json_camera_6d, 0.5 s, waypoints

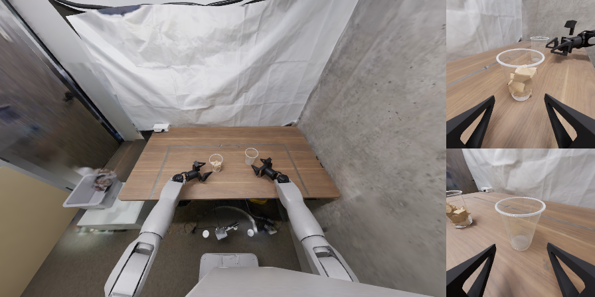R 250 107 917, -57 -46 68, 82 -43 38, 90. L -111 140 886, 80 -28 53, 57 63 -53, 89. Base. Camera 831, 1 -66 -75
{"right": {"position": [0.250, 0.107, 0.917], "rotation": [-0.117, -0.774, -0.622, 0.816, -0.432, 0.383], "gripper": 0.090}, "left": {"position": [-0.111, 0.140, 0.886], "rotation": [0.183, -0.726, -0.663, 0.573, 0.627, -0.528], "gripper": 0.089}, "base": [0.000, 0.000, 0.000]}

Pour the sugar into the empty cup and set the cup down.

{"right": {"position": [0.256, 0.112, 0.907], "rotation": [-0.118, -0.776, -0.620, 0.816, -0.431, 0.384], "gripper": 0.090}, "left": {"position": [-0.126, 0.140, 0.877], "rotation": [0.191, -0.723, -0.664, 0.575, 0.630, -0.522], "gripper": 0.090}, "base": [0.000, 0.000, 0.000]}
